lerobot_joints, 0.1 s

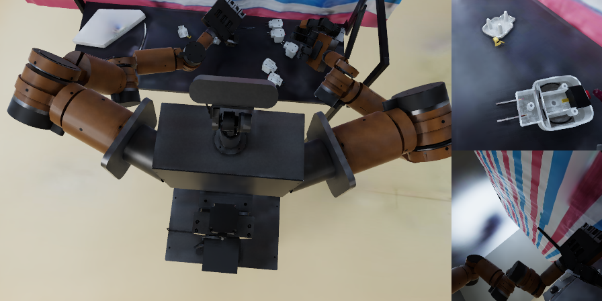R joints 115 -86 50 103 -13 -83 -11, 514 -220 208, 35 86 37, -15 -34 93, 18, tips -96 -82 141, -83 -96 141, -59 -112 139, -37 -90 43, -19 -109 36. L joints -117 -101 139 -57 -86 -42 98, 615 51 43, 30 16 -94, 95 2 30, 13, tips -99 82 141, -89 104 141, -54 105 136, -36 90 44, -19 109 34. Camera -296 -2 1281, 27 1 -96, 8 -100 1
{"right_j1.pos": 114.6, "right_j2.pos": -85.6, "right_j3.pos": 50.4, "right_j4.pos": 102.8, "right_j5.pos": -13.2, "right_j6.pos": -83.4, "right_j7.pos": -11.3, "right_grip.pos": 12, "right_thumb_x.pos": -96.2, "right_thumb_y.pos": -81.6, "right_thumb_z.pos": 141.0, "right_index_x.pos": -82.6, "right_index_y.pos": -95.6, "right_index_z.pos": 141.1, "right_middle_x.pos": -59.2, "right_middle_y.pos": -112.2, "right_middle_z.pos": 138.8, "right_ring_x.pos": -36.9, "right_ring_y.pos": -90.1, "right_ring_z.pos": 43.2, "right_little_x.pos": -18.7, "right_little_y.pos": -109.0, "right_little_z.pos": 35.7, "left_j1.pos": -116.9, "left_j2.pos": -101.4, "left_j3.pos": 138.6, "left_j4.pos": -56.8, "left_j5.pos": -85.9, "left_j6.pos": -41.8, "left_j7.pos": 97.7, "left_grip.pos": 9, "left_thumb_x.pos": -98.7, "left_thumb_y.pos": 81.8, "left_thumb_z.pos": 141.1, "left_index_x.pos": -89.0, "left_index_y.pos": 103.8, "left_index_z.pos": 140.7, "left_middle_x.pos": -54.4, "left_middle_y.pos": 105.4, "left_middle_z.pos": 136.0, "left_ring_x.pos": -36.3, "left_ring_y.pos": 90.2, "left_ring_z.pos": 43.7, "left_little_x.pos": -18.8, "left_little_y.pos": 109.4, "left_little_z.pos": 34.2}

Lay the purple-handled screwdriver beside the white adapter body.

{"right_j1.pos": 114.6, "right_j2.pos": -85.6, "right_j3.pos": 50.4, "right_j4.pos": 102.8, "right_j5.pos": -13.2, "right_j6.pos": -83.4, "right_j7.pos": -11.3, "right_grip.pos": 11, "right_thumb_x.pos": -96.1, "right_thumb_y.pos": -81.7, "right_thumb_z.pos": 140.9, "right_index_x.pos": -82.7, "right_index_y.pos": -95.8, "right_index_z.pos": 141.1, "right_middle_x.pos": -59.5, "right_middle_y.pos": -112.6, "right_middle_z.pos": 138.9, "right_ring_x.pos": -37.1, "right_ring_y.pos": -90.2, "right_ring_z.pos": 43.0, "right_little_x.pos": -18.7, "right_little_y.pos": -109.0, "right_little_z.pos": 35.8, "left_j1.pos": -117.8, "left_j2.pos": -102.8, "left_j3.pos": 138.7, "left_j4.pos": -51.6, "left_j5.pos": -81.9, "left_j6.pos": -42.5, "left_j7.pos": 92.7, "left_grip.pos": 8, "left_thumb_x.pos": -98.8, "left_thumb_y.pos": 81.8, "left_thumb_z.pos": 141.1, "left_index_x.pos": -89.2, "left_index_y.pos": 104.2, "left_index_z.pos": 141.2, "left_middle_x.pos": -54.6, "left_middle_y.pos": 105.8, "left_middle_z.pos": 136.1, "left_ring_x.pos": -36.6, "left_ring_y.pos": 90.5, "left_ring_z.pos": 43.3, "left_little_x.pos": -18.9, "left_little_y.pos": 109.6, "left_little_z.pos": 34.1}
